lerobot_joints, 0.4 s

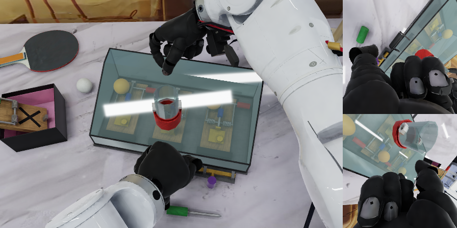R joints -32 -94 66 -34 -41 -18 64, 553 33 176, -61 36 -71, -79 -22 57, 36, tips -60 -108 191, -49 -154 203, -50 -116 104, -25 -109 113, -14 -107 107. L joints 90 -61 -43 -125 96 -4 -51, 336 27 122, 12 -1 -99, 92 -38 11, 49, tips -31 106 213, -16 160 215, -23 116 122, -2 109 119, 11 106 111. Camera 158 -5 698, 47 4 -88, 2 -100 -4
{"right_j1.pos": -32.1, "right_j2.pos": -94.0, "right_j3.pos": 66.3, "right_j4.pos": -33.6, "right_j5.pos": -41.4, "right_j6.pos": -18.5, "right_j7.pos": 64.2, "right_grip.pos": 38, "right_thumb_x.pos": -60.1, "right_thumb_y.pos": -107.5, "right_thumb_z.pos": 191.3, "right_index_x.pos": -48.6, "right_index_y.pos": -153.7, "right_index_z.pos": 203.1, "right_middle_x.pos": -49.6, "right_middle_y.pos": -115.7, "right_middle_z.pos": 103.7, "right_ring_x.pos": -25.3, "right_ring_y.pos": -108.5, "right_ring_z.pos": 112.9, "right_little_x.pos": -14.1, "right_little_y.pos": -106.5, "right_little_z.pos": 107.5, "left_j1.pos": 89.7, "left_j2.pos": -60.5, "left_j3.pos": -43.1, "left_j4.pos": -125.2, "left_j5.pos": 96.1, "left_j6.pos": -4.5, "left_j7.pos": -51.1, "left_grip.pos": 52, "left_thumb_x.pos": -31.4, "left_thumb_y.pos": 105.7, "left_thumb_z.pos": 212.9, "left_index_x.pos": -16.2, "left_index_y.pos": 159.8, "left_index_z.pos": 215.1, "left_middle_x.pos": -23.3, "left_middle_y.pos": 116.2, "left_middle_z.pos": 121.6, "left_ring_x.pos": -2.4, "left_ring_y.pos": 109.4, "left_ring_z.pos": 119.2, "left_little_x.pos": 11.1, "left_little_y.pos": 106.1, "left_little_z.pos": 111.3}

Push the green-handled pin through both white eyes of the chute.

{"right_j1.pos": -32.1, "right_j2.pos": -94.0, "right_j3.pos": 66.3, "right_j4.pos": -33.6, "right_j5.pos": -41.4, "right_j6.pos": -18.5, "right_j7.pos": 64.2, "right_grip.pos": 42, "right_thumb_x.pos": -59.6, "right_thumb_y.pos": -107.7, "right_thumb_z.pos": 191.2, "right_index_x.pos": -48.2, "right_index_y.pos": -153.1, "right_index_z.pos": 202.9, "right_middle_x.pos": -49.8, "right_middle_y.pos": -115.8, "right_middle_z.pos": 103.6, "right_ring_x.pos": -25.4, "right_ring_y.pos": -108.6, "right_ring_z.pos": 112.7, "right_little_x.pos": -14.1, "right_little_y.pos": -106.5, "right_little_z.pos": 107.4, "left_j1.pos": 95.6, "left_j2.pos": -62.9, "left_j3.pos": -44.6, "left_j4.pos": -125.7, "left_j5.pos": 96.1, "left_j6.pos": 3.7, "left_j7.pos": -52.0, "left_grip.pos": 51, "left_thumb_x.pos": -31.4, "left_thumb_y.pos": 105.7, "left_thumb_z.pos": 212.9, "left_index_x.pos": -16.2, "left_index_y.pos": 159.8, "left_index_z.pos": 215.1, "left_middle_x.pos": -23.3, "left_middle_y.pos": 116.2, "left_middle_z.pos": 121.6, "left_ring_x.pos": -2.4, "left_ring_y.pos": 109.4, "left_ring_z.pos": 119.2, "left_little_x.pos": 11.2, "left_little_y.pos": 106.1, "left_little_z.pos": 111.4}
